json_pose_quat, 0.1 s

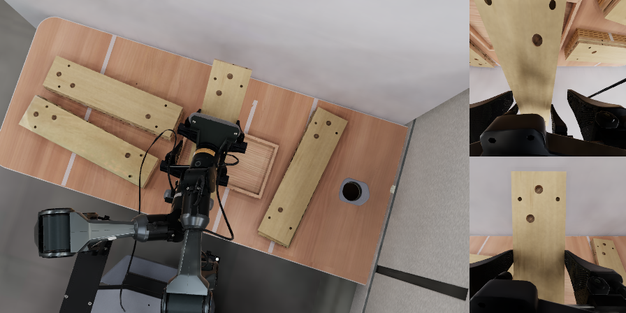R 367 -75 225, 76 9 -65, 5 -100 -7, 91. L 284 -59 193, 84 10 -53, -11 99 1, 99. Camera 137 -197 1521, 12 4 -99, 33 -94 0
{"right": {"position": [0.367, -0.075, 0.225], "rotation": [0.042, -0.908, -0.010, -0.416], "gripper": 0.091}, "left": {"position": [0.284, -0.059, 0.193], "rotation": [0.482, -0.045, 0.874, 0.033], "gripper": 0.099}}

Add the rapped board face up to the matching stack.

{"right": {"position": [0.367, -0.068, 0.217], "rotation": [0.038, -0.913, -0.012, -0.405], "gripper": 0.051}, "left": {"position": [0.288, -0.069, 0.192], "rotation": [0.490, -0.027, 0.870, 0.037], "gripper": 0.100}}
